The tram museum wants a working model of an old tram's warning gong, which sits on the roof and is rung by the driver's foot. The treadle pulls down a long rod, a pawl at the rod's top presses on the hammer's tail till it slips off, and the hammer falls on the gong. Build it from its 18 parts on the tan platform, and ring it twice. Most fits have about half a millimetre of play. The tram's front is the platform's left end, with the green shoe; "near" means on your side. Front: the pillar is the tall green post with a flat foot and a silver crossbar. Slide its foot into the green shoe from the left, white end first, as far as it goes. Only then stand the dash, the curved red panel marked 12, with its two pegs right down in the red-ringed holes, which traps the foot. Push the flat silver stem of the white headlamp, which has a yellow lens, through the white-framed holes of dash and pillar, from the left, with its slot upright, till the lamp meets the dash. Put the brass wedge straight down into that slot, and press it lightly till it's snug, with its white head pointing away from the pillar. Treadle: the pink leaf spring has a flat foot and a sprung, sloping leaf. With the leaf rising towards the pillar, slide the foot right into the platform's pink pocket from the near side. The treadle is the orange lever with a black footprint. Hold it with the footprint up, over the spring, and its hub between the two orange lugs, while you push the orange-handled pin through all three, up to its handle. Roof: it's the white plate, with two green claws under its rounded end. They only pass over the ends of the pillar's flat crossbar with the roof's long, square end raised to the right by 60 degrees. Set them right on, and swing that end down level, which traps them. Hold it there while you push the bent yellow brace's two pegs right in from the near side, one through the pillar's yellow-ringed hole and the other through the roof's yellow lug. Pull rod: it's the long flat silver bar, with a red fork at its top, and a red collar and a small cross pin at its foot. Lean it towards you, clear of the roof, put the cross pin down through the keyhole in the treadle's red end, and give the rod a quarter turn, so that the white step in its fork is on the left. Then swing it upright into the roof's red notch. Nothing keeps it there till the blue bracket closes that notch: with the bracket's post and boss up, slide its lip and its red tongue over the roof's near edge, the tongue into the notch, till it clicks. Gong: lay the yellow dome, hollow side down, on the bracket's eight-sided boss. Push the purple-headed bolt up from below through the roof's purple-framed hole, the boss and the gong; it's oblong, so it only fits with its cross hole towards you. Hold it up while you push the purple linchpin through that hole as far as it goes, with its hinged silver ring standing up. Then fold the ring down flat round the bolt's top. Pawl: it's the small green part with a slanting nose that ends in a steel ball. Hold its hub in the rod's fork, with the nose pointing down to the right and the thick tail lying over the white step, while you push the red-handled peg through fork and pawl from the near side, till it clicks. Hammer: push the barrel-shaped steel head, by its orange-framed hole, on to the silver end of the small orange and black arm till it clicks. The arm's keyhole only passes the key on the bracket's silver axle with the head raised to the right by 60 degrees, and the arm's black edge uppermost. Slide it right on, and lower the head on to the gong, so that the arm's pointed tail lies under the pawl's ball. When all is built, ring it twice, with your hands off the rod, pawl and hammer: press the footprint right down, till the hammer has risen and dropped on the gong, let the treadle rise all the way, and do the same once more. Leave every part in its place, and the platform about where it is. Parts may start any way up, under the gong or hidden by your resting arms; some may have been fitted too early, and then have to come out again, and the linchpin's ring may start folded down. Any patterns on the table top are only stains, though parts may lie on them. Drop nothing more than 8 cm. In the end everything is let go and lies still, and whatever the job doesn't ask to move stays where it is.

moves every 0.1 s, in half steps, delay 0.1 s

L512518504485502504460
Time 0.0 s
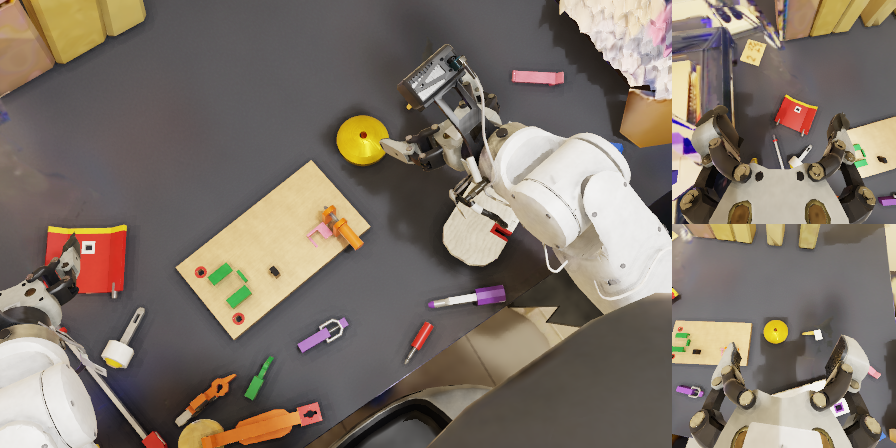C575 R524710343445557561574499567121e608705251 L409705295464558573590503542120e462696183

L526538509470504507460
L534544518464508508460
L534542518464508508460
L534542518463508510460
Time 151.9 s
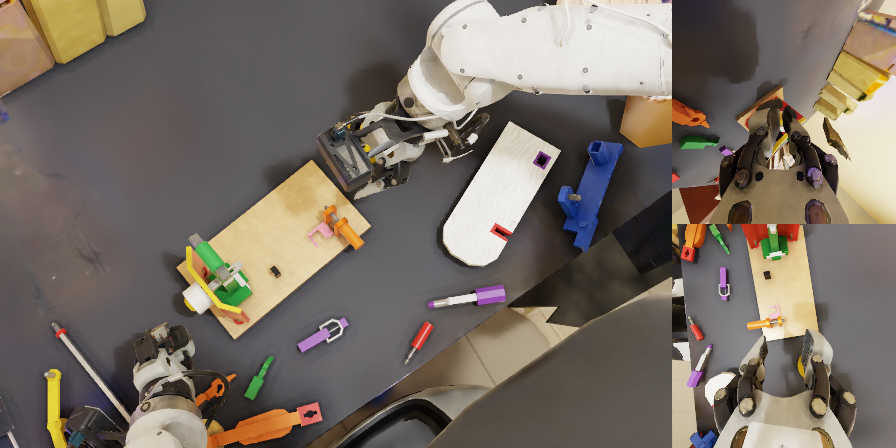C575 R505725324445577468448499586049e600634316 L446728278477568569456429555000e419640184

R536506549511488488500
R541506566514488485500e476478502
R522502541509494492500e476476502
R524506541510492490500
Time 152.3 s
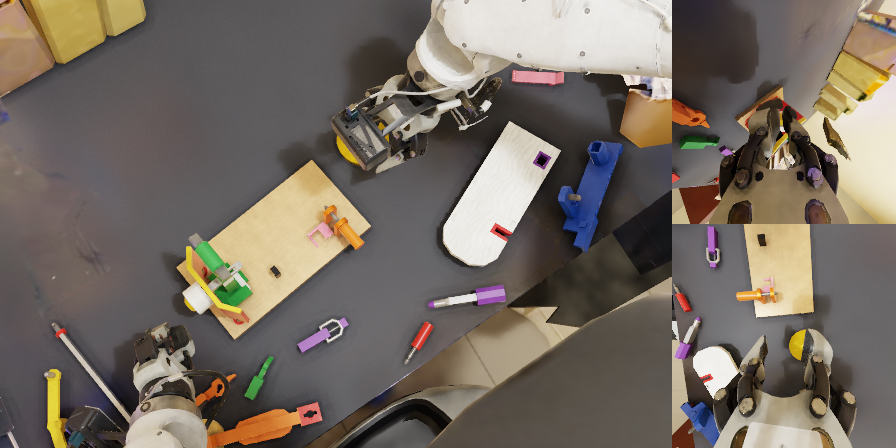C575 R512726334454584470442497581049e597632317 L446728278477568569456429555000e419640184

R536512549512488487500
R541512563514488485500
R525508536506494492500
R524512535506494492500e468486499
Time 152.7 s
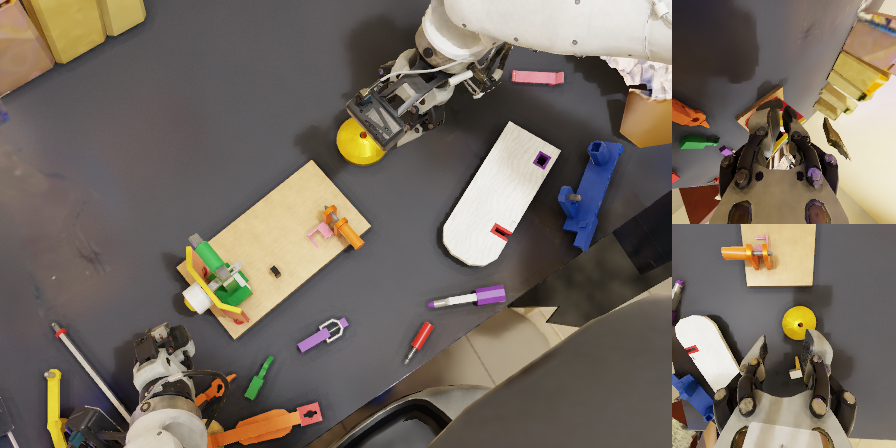C575 R519728343464589473436497577049e593630317 L446728278477568569456429555000e419640184

R535520546510488487500e457486500
R544520565515486484500
R526512539509494492500
R525516534509494492500
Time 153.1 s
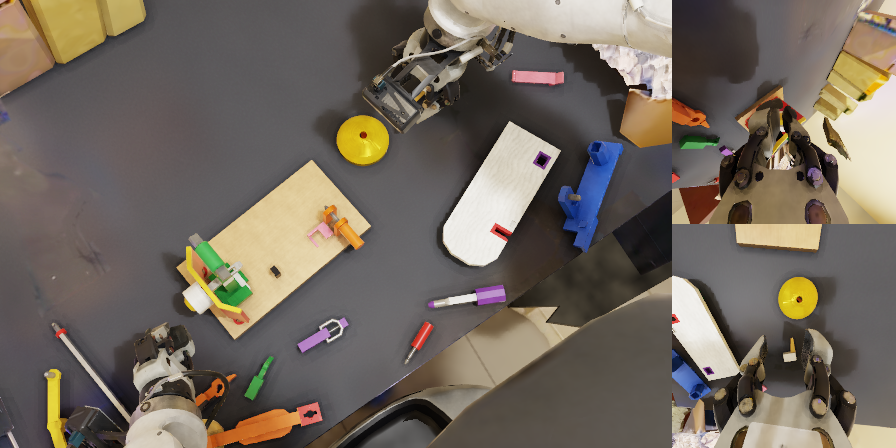C575 R526731352473594477430497571049e587630317 L446728278477568569456429555000e419640184

R534522545511490488500e455502496
R539524552511488486500e446506495
R530514540510490487500
R522512531506494492500
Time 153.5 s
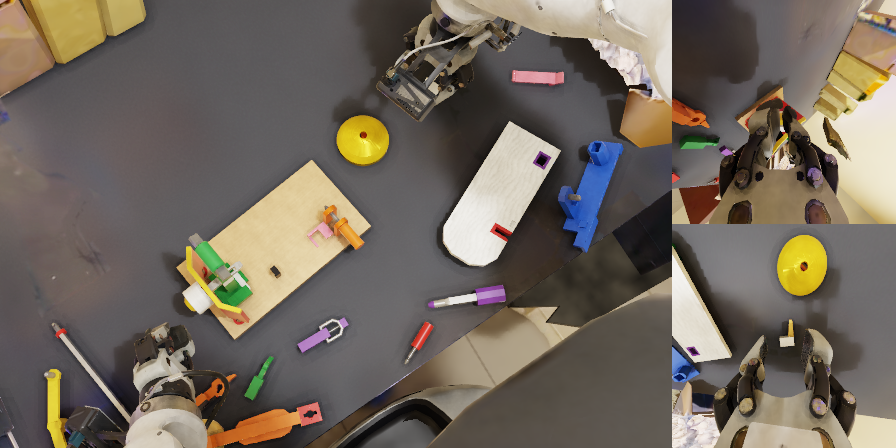C575 R533735361482597482425498566049e581631316 L446728278477568569456429555000e419640184

R520514527505494494500
R520516527508494493500
R514512521506496495500e469508494
R509510514502496497500e468506493
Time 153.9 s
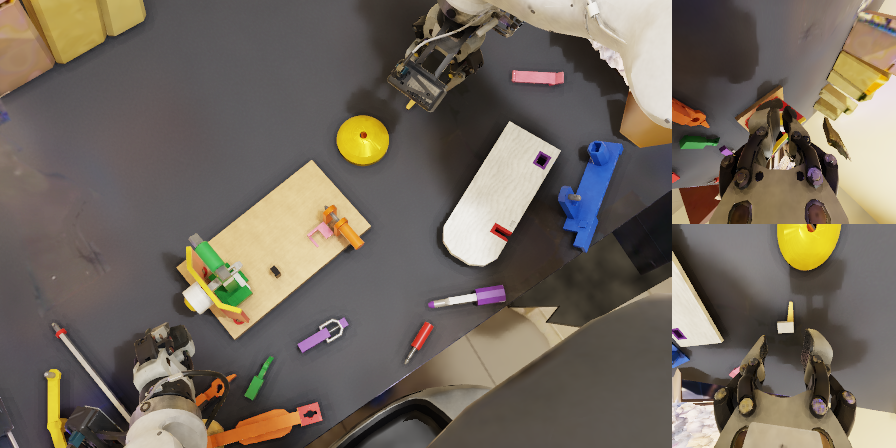C575 R536737366486598485423499564049e577634316 L446728278477568569456429555000e419640184

R512506517505494494500
R509506514504496495500
R506506509
R507508510502498497500
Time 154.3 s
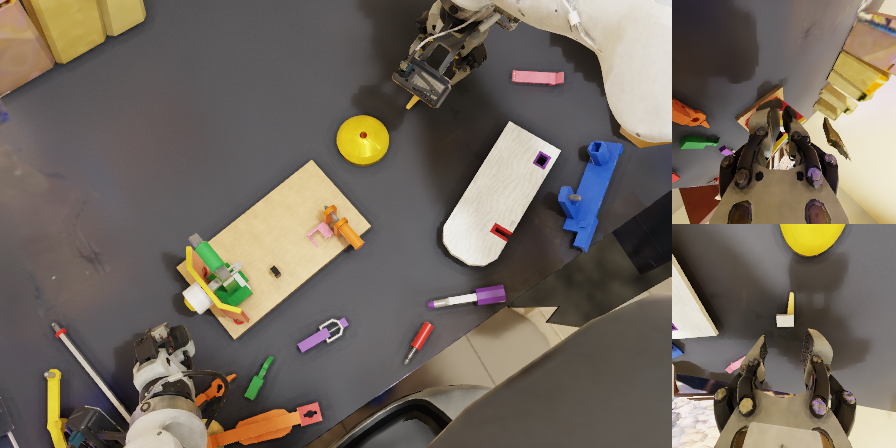C575 R538738369489598486421500561049e574635315 L446728278477568569456429555000e419640184

R508508509
R504506505501496498500
Re485502496
Re485498496
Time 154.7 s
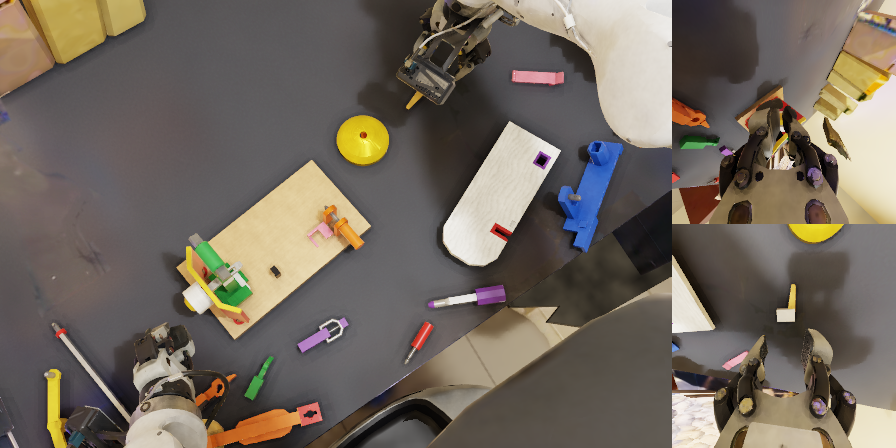C575 R540739370490599487420500561049e573637315 L446728278477568569456429555000e419640184

hold
hold
R494498501
hold
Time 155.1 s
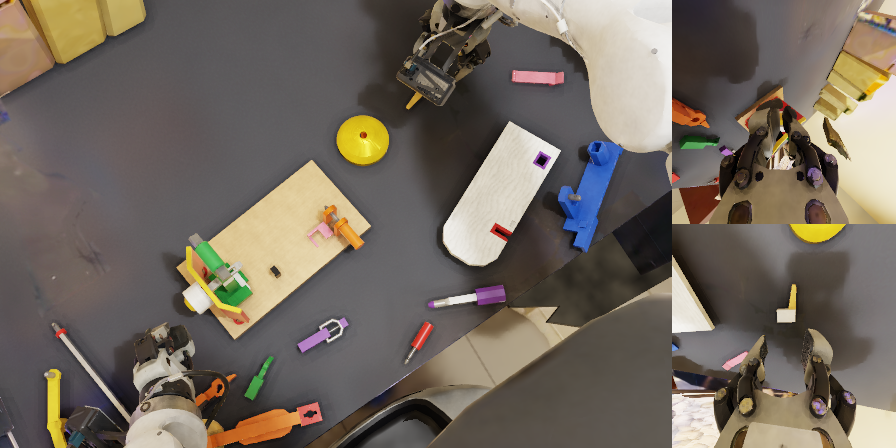C575 R540739370491599487420500560049e572637314 L446728278477568569456429555000e419640184

hold
hold
hold
hold
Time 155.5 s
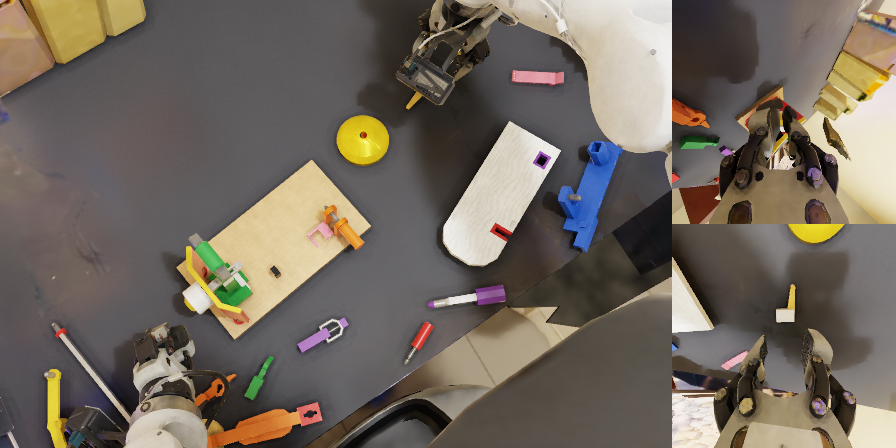C575 R540739370491599487420500560049e571637314 L446728278477568569456429555000e419640184

R498506499500500500495
R500512497500500500495
R500514497
R498512499
R497514498
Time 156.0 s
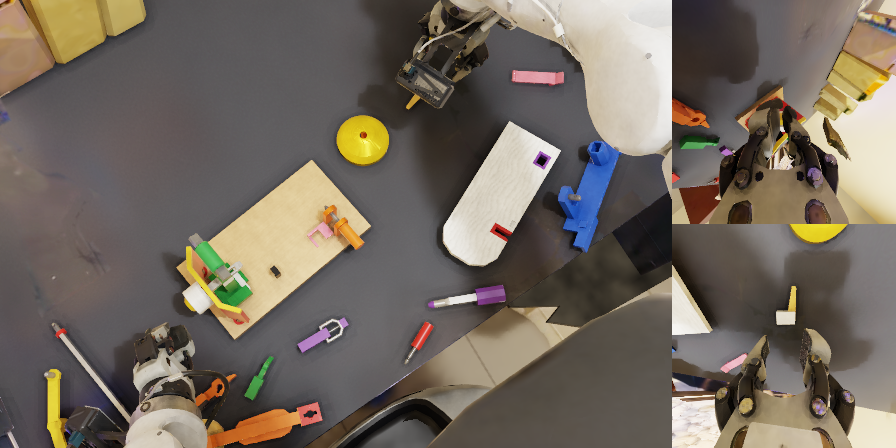C575 R540741370491599488420500560045e571639314 L446728278477568569456429555000e419640184

R497514498
R497514498
R497512498e490502497
R497512498502500501500e490500497
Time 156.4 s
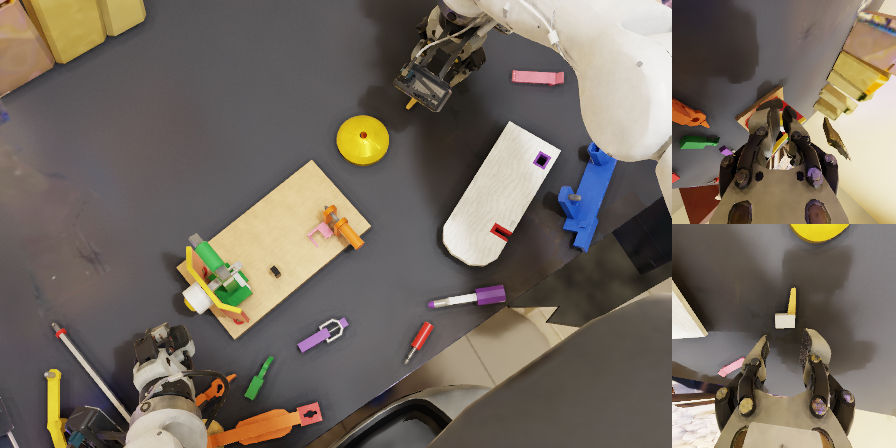C575 R538744370490599487420500560045e570641314 L446728278477568569456429555000e419640184

R503514500
R504514498
R500512497
R498512499
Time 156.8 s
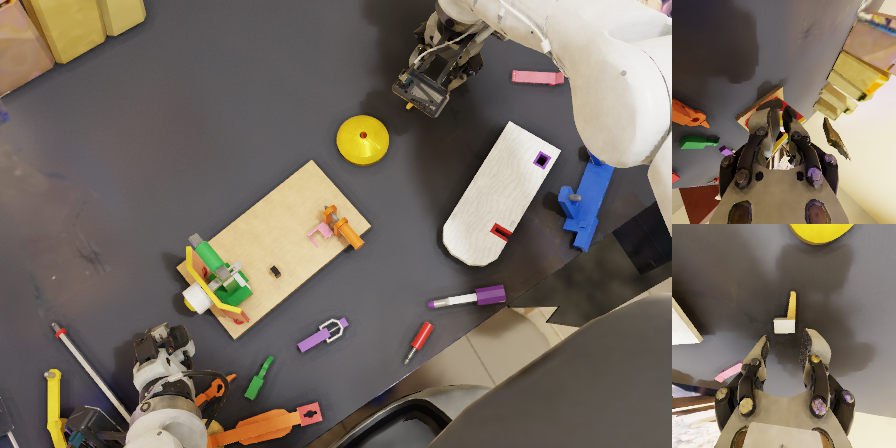C575 R539746369491599488420500560045e569642313 L446728278477568569456429555000e419640184

R498514499
R500514497
R498514496
R497512498
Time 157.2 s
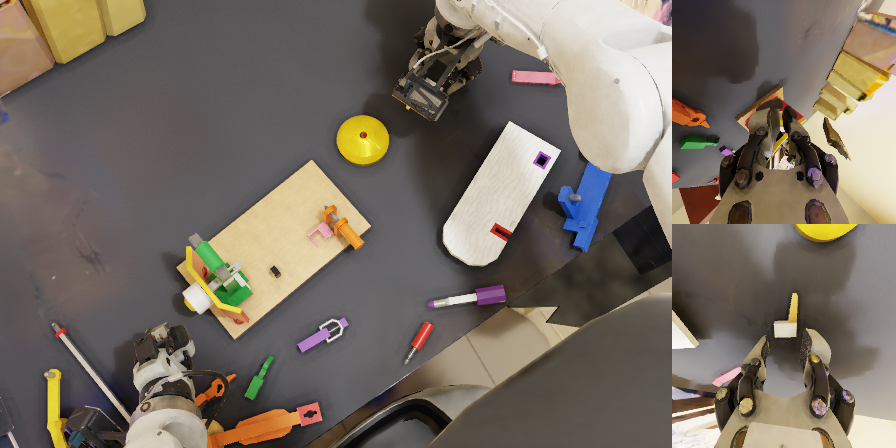C575 R539749369491599488420500560045e569645313 L446728278477568569456429555000e419640184

R497512498
R498508499
hold
hold
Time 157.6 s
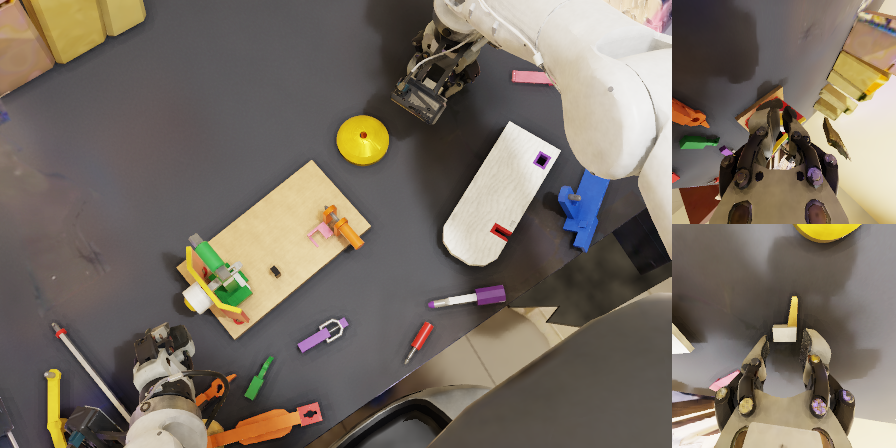C575 R538750369491599488420500560045e568646313 L446728278477568569456429555000e419640184

hold
hold
R498500499499500502460
R500500500499500502460
R502500501500500500469
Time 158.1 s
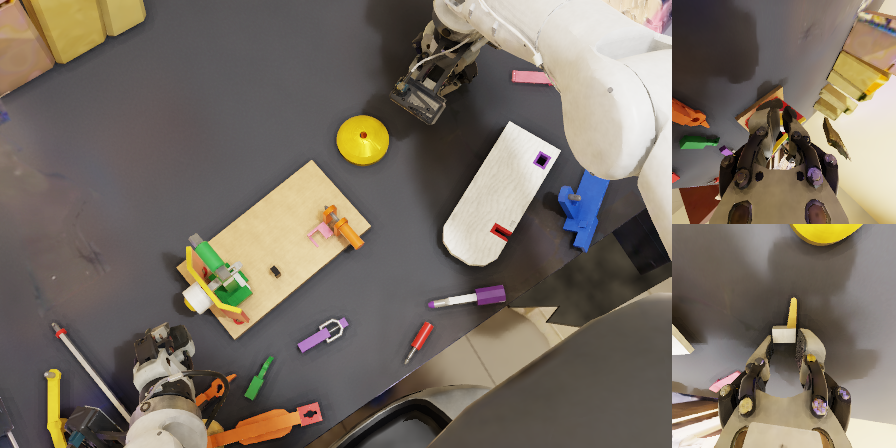C575 R538750369490599488420499560029e569647313 L446728278477568569456429555000e419640184

R503500500500500500472
R503500500500500500472
R502500501500500500472
R500478500
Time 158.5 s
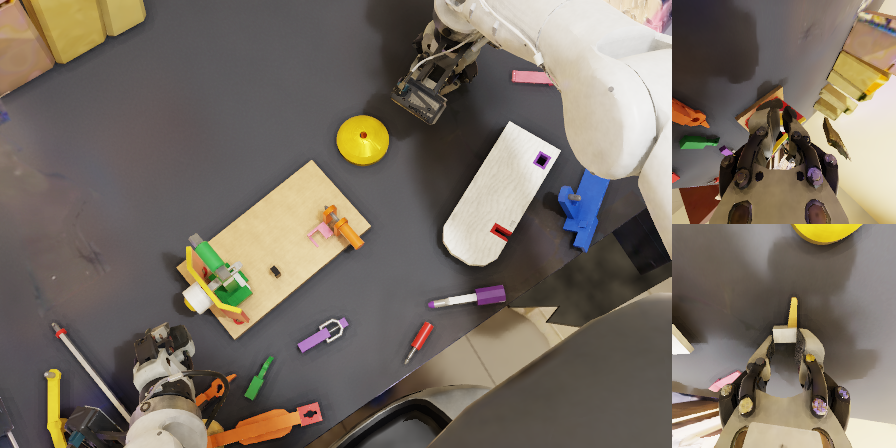C575 R538750369490599488420499560029e569645313 L446728278477568569456429555000e419640184

R500456500
R496438505
R498436506
R500460503
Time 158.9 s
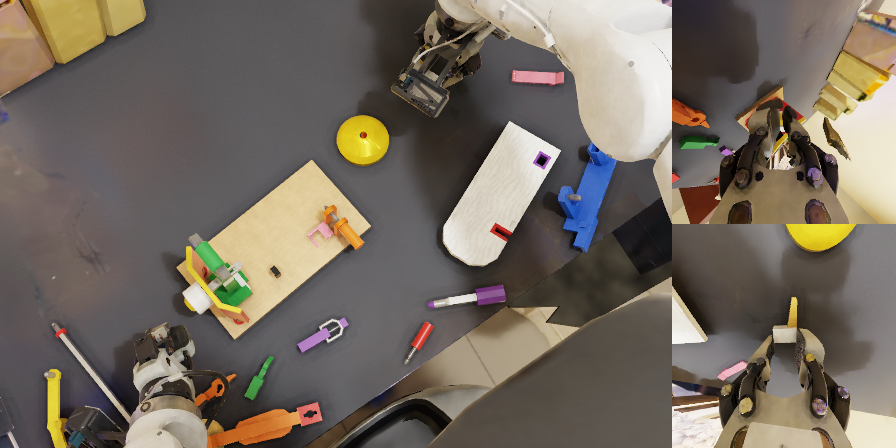C575 R538742369490599488420500560029e570638314 L446728278477568569456429555000e419640184

R500484503
hold
hold
hold
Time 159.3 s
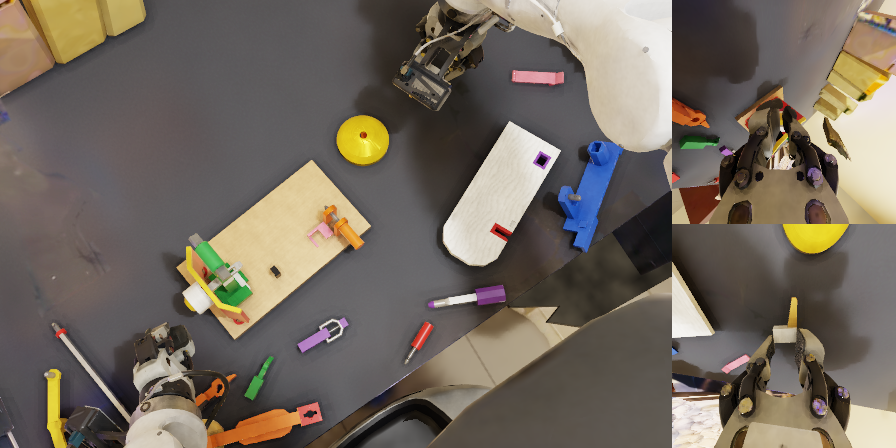C575 R538739369490599488420499560029e570632314 L446728278477568569456429555000e419640183

R489490474500498500490 L514492498506506502516
R478480449500496503490 L528486496514514505516
R467472438498496506490 L536490492515516504513
R469470437498496503490 L537492488515516504500
R469472434498494503490 L537490488514518505500
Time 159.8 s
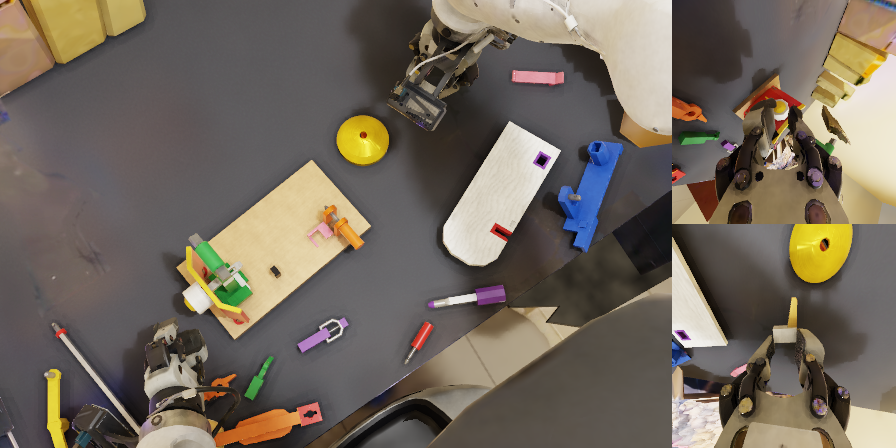C575 R534735358490599488419499558029e571622313 L452725277482558579464421550015e419641182

R468474436499494504490e488444483 L535492486514516505500
R467474438499494504490e484448481 L534490491514516505500
R474474438500494500490 L536492489514516505500
R473476440499494502490 L534490491514516505500
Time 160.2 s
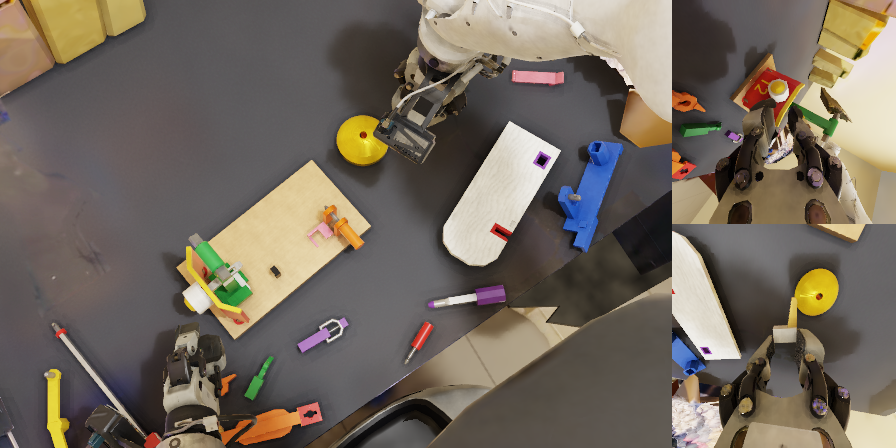C575 R529731347488598487417497556029e570613310 L458722276489550586473415546015e419642180

R469474437498494503490 L536492489514516505500
R471474436499494504490 L536488489516518505500e502514487
R469474437500494503490 L534492488514516505500e502514487
R469476437499494502490 L530492490514514505500
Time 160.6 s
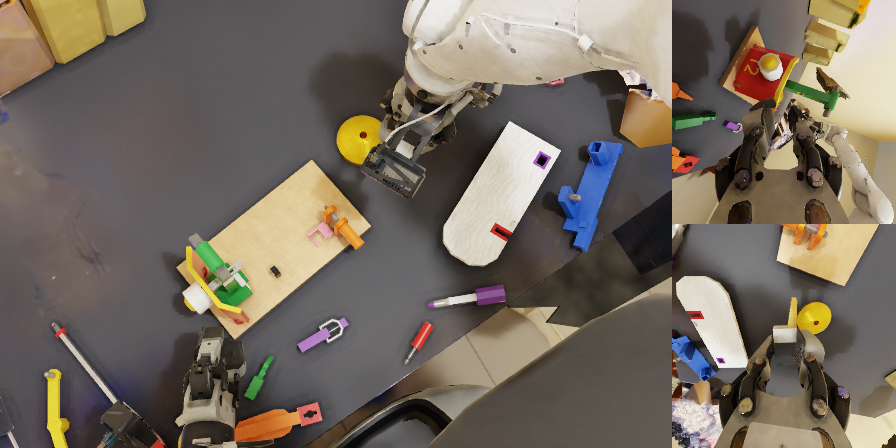C575 R524726333487598485415496553029e570604307 L466718274499538593483409537015e419644179

R468474436499494504490 L533488492515516506500
R471476438499494504490 L533492490514516505500
R472476437499494502490 L534492491514516505500
R471476436499494502490 L536492492515518506500
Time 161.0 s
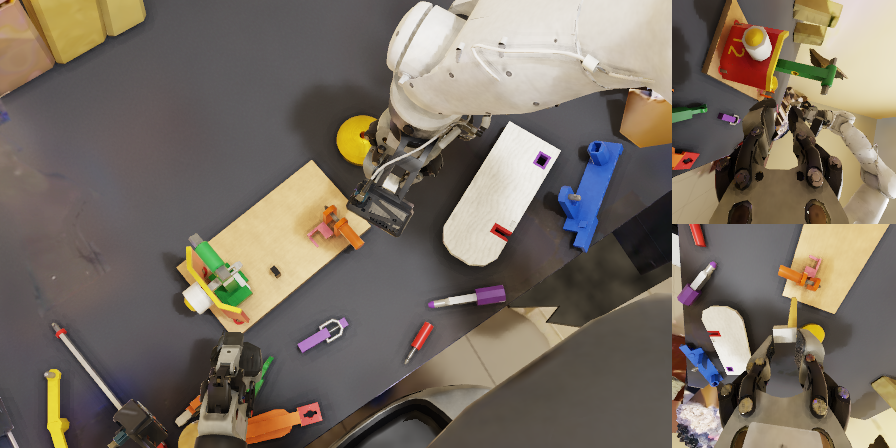C575 R518722321486598484414495550029e569598303 L473715273509527596491404527015e419646178

R469476437500494503490 L534492491514518505500
R471476438500494503490 L533492490514516505500
R471474436499494504490 L534490491515516506500
R471476438499494504490 L533492492514516505500
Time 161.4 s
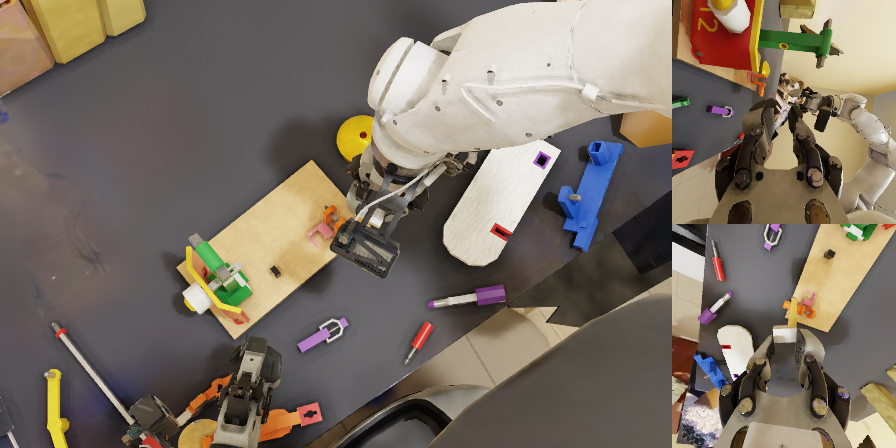C575 R512717308484597483412494547029e567593298 L480712271520516597498401517015e420648178

R472476437499494502490 L533490492514516505500e505516494
R472476437499494502490 L535490494515516506500e505518494
R473478442500494503490 L528490493514514505500
R483486462 L518494496508510503500
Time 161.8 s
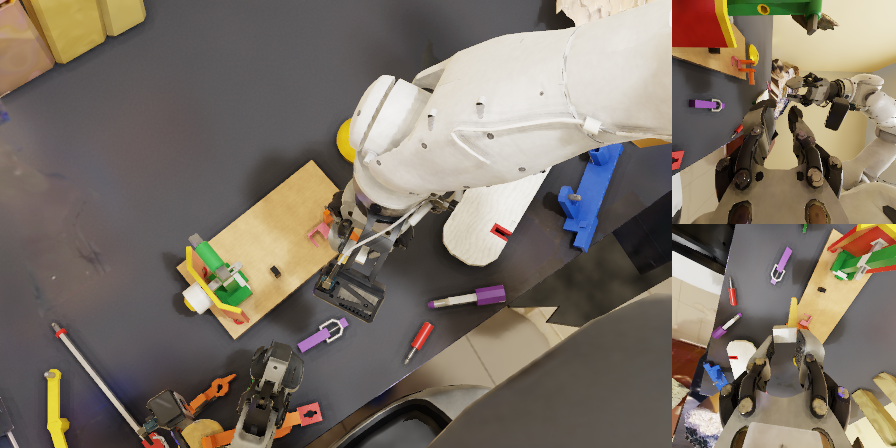C575 R507713296483597482411493545029e565589294 L487709270530507595504400506015e420650178

R486488469 L514496498508508503500
R487488470499496502490 L517494498509508504500
R486488469 L516496499508508503500
R488492476 L513496500506506502500
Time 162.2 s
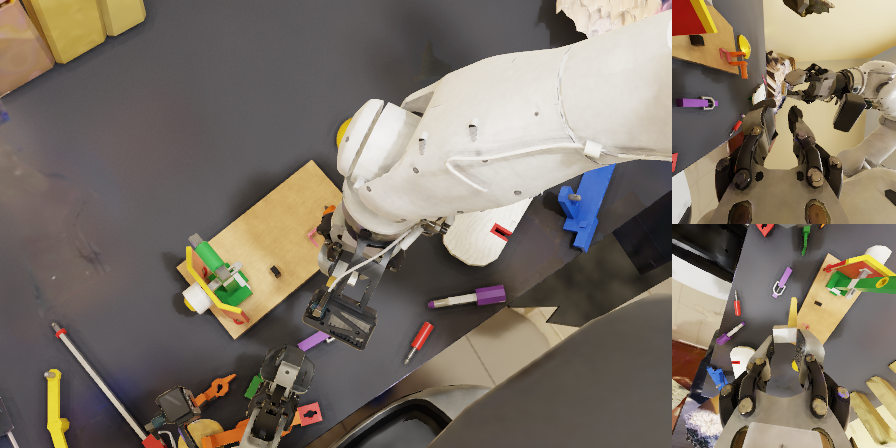C575 R505711290483597481410492543029e563587291 L490708269535503593506400500015e421651179

R490494480 L511496498504504501500e503508492
R492494484 L508496499504504501500e503508490
R494494485 L506498499
R492494487502498501490 L506498499503504502500
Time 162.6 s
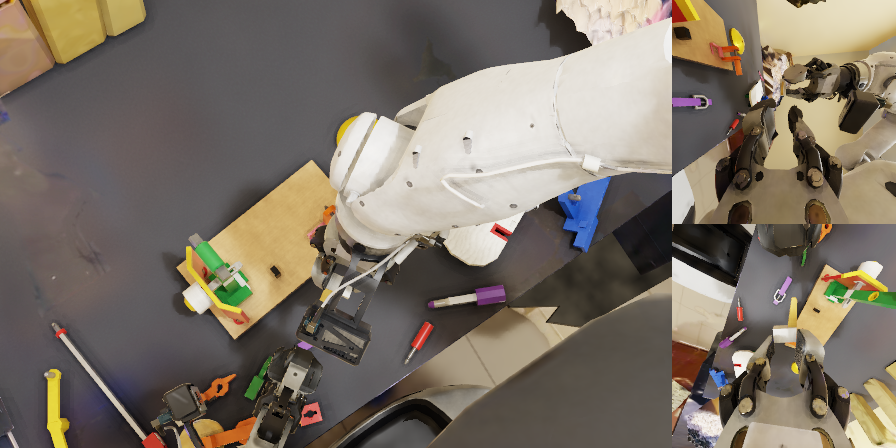C575 R503710287483597481410492543029e563586289 L492707269538500592507400497015e421652178

R492496487 L507498500
R492496487 L507498500503504502500
R496496492 L504498501
R498498496
